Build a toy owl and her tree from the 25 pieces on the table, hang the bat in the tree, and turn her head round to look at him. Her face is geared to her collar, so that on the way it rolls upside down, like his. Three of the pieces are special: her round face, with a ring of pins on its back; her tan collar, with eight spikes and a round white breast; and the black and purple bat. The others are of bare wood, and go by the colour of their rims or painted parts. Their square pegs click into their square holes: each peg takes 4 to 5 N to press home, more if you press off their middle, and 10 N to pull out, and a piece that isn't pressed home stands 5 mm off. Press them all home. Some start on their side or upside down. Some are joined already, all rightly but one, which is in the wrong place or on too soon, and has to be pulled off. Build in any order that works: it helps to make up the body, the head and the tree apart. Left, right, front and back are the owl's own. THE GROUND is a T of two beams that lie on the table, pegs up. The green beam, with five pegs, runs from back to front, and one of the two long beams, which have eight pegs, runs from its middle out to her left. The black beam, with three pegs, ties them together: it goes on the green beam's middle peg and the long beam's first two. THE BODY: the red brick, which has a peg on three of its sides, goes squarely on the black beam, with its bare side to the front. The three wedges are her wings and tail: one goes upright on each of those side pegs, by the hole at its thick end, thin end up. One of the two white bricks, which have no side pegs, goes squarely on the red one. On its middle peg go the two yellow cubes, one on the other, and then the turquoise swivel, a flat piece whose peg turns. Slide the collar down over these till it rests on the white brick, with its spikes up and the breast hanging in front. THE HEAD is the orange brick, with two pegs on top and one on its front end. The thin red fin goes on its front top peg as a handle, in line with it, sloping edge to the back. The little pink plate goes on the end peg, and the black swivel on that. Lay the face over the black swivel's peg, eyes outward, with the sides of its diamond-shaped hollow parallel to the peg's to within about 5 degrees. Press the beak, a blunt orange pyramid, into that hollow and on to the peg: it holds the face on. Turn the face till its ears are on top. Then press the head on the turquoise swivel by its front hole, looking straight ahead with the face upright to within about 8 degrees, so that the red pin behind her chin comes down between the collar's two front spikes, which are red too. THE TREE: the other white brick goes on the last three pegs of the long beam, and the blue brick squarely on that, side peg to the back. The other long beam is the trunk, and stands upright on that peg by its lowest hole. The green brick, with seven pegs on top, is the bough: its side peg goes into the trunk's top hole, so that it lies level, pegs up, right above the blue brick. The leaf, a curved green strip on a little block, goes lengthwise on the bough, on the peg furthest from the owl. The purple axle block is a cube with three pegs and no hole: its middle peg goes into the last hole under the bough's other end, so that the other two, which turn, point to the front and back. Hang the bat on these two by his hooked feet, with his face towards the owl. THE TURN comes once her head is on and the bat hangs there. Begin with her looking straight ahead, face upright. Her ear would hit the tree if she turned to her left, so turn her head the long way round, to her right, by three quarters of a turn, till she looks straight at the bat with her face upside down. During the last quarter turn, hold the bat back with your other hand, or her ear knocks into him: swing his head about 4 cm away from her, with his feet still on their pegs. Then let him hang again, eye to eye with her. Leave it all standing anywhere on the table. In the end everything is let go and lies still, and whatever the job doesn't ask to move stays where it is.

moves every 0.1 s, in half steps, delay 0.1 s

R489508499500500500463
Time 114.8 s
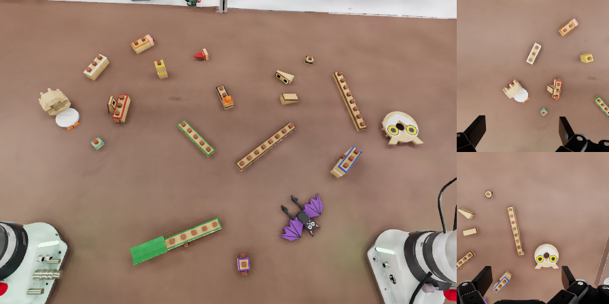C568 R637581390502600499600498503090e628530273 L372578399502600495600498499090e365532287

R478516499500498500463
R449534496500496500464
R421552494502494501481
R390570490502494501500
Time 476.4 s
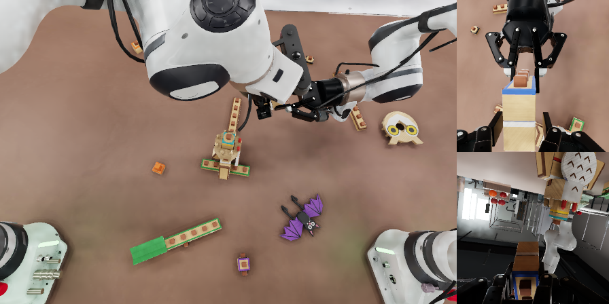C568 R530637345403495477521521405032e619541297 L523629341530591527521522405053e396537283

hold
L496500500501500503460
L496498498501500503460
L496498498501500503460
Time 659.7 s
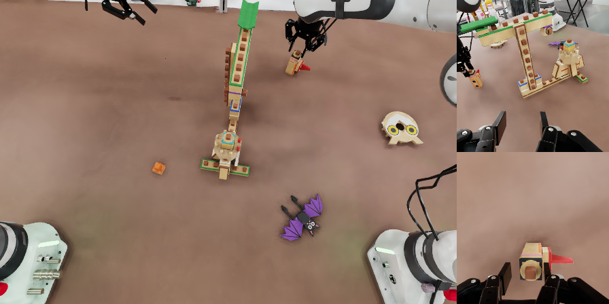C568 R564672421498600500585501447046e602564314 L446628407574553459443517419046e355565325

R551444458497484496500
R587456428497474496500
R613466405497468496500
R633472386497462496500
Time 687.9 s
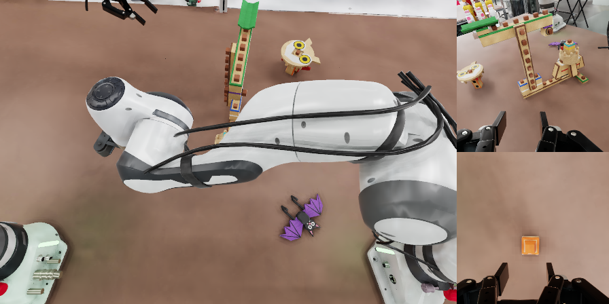C568 R449679315502600499532500595053e559578282 L446628407575552459444517419046e355565325

R478516514503508504500
R481512511503508504500
R483512508503506504500
R486512507503506504500
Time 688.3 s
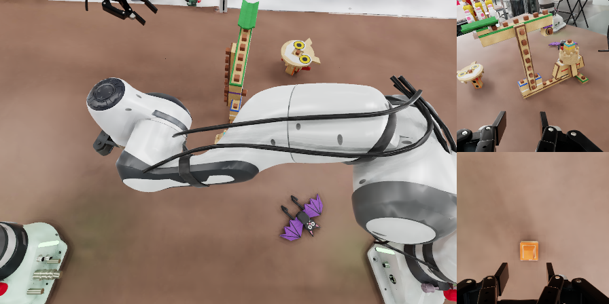C568 R448680316501600499533501594053e558580283 L446628407575552459444517419046e355565325

R489512506503506504500
R489512506503506504500
R489512506503506504500
R489510504
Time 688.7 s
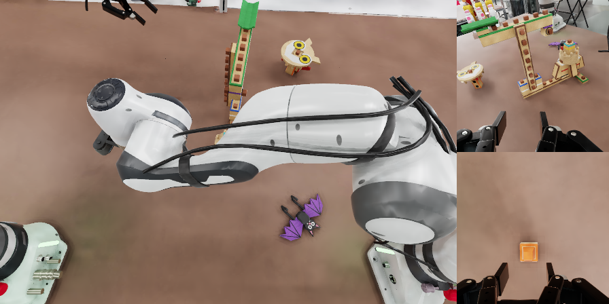C568 R447681317501600499534500594053e558580283 L446628407575552459444517419046e355565325

R492506503
R495502502
hold
hold
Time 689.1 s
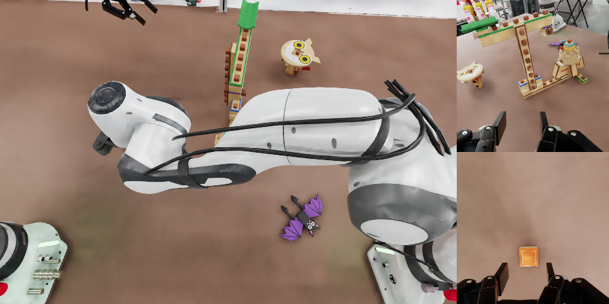C568 R446682317500600500536500593053e557581282 L446628407575552459444517419046e355565325

hold
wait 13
R503514499
R502528496
R501542498
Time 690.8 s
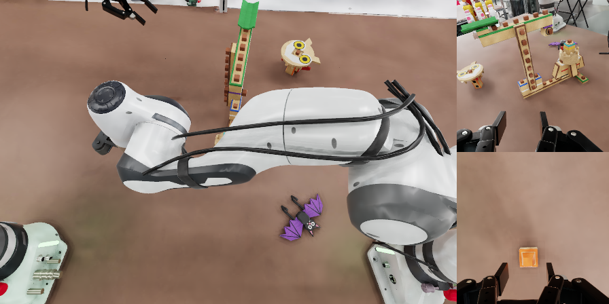C568 R446682317500600500536500593053e557582283 L446628407575552459444517419046e355565325

R498552499
R496554500
R493552501
R492542503
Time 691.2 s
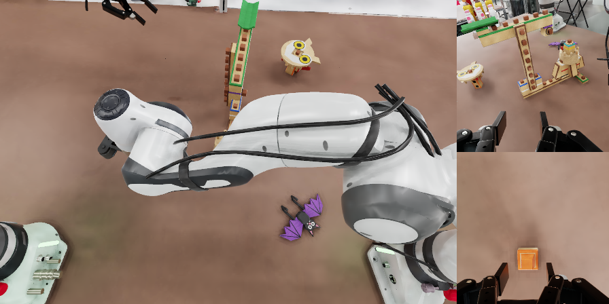C568 R447689316501600500536500593053e556584283 L446628407575552459444517419046e355565325

R490534502
R489522504
R488514503
R488508503
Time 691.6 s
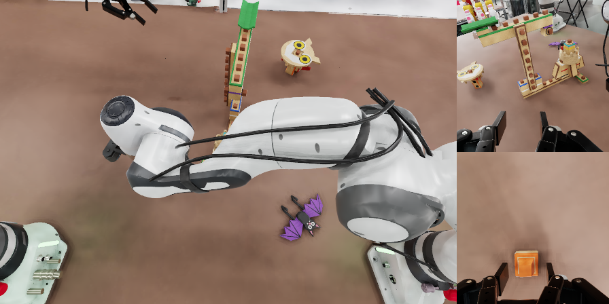C568 R447694316501600499536500593053e556587283 L446628407575552459444517419046e355565325

R488504503
R487504505
R487504505
R487504505
R489504504
R490504502
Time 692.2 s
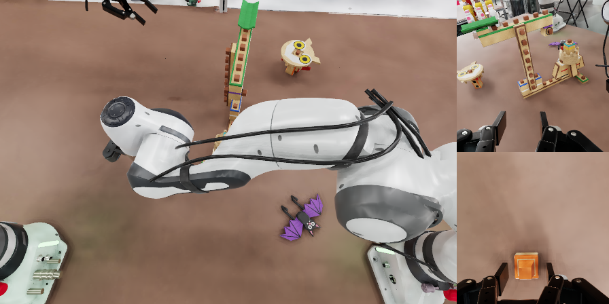C568 R447694317500600500536500593053e555587283 L446628407575552459444517419046e355565325

R495502502
hold
hold
R500498500500500500460
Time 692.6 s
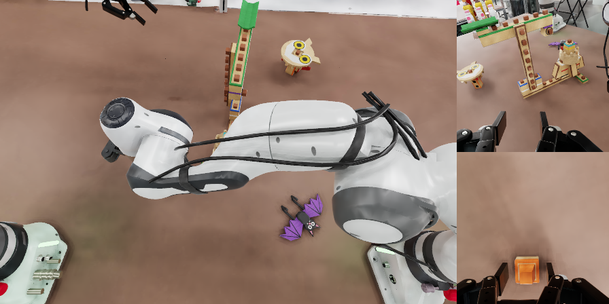C568 R446695317500600500536500593053e555588283 L446628407575552459444517419046e355565325

R503498499498500499460
R503500499499500497460
R503500499499500497465
R504500497499500497469
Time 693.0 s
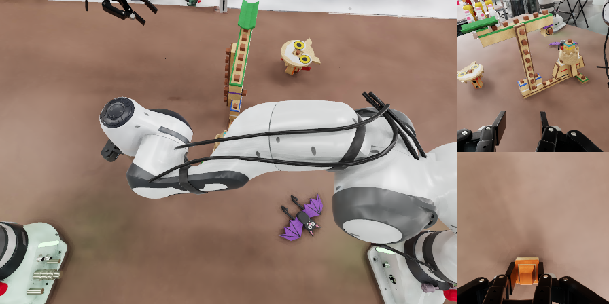C568 R445695317499600500536500593031e555589283 L446628407575552459444517419046e355565325

R504500497499500497469
R504500497499500497469
hold
hold
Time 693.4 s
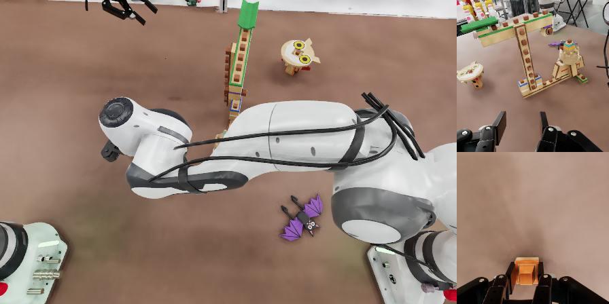C568 R446695317500600500536500593031e555589283 L446628407575552459444517419046e355565325

hold
hold
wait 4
Re490490473
hold
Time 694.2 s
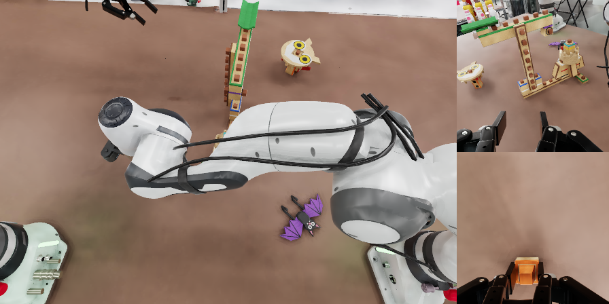C568 R446695317501600500536500593031e555589282 L446628407575552459444517419046e355565325

hold
hold
hold
R503500499494498504490
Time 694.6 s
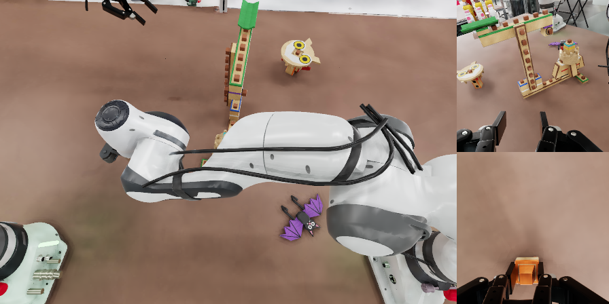C568 R445695317501600502536498593031e553589279 L446628407575552459444517419046e355565325

hold
hold
hold
hold
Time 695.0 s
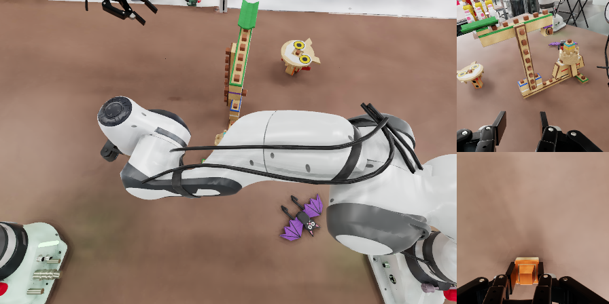C568 R445695317500600500536500593031e553589280 L446628407575552459444517419046e355565325

hold
hold
hold
hold
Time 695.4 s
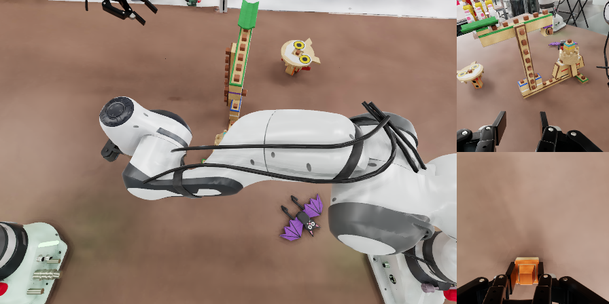C568 R445695317500600500536500593031e554588280 L446628407575552459444517419046e355565325

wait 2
R503494499
R503490499
R503476499
R503464499
R504440500
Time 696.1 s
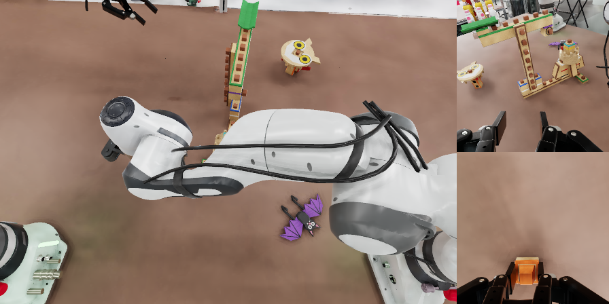C568 R446694317499600500536500593031e554587280 L446628407575552459444517419046e355565325

R509422500501502498490
R525392499501506498490
R540372499501510498490
R562344500499514497490
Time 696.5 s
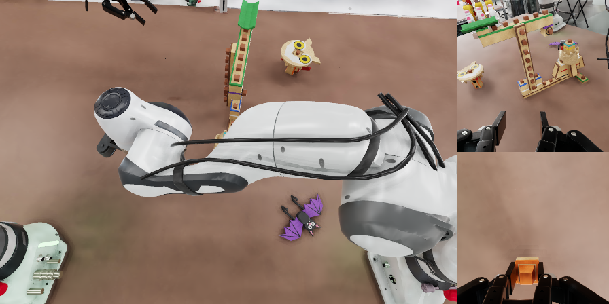C568 R446685317499600500536500593031e556581279 L446628407575552459444517419046e355565325

R580326500500520496490
R592314501500524496490
R598310500502526496490
R602316499501526498490
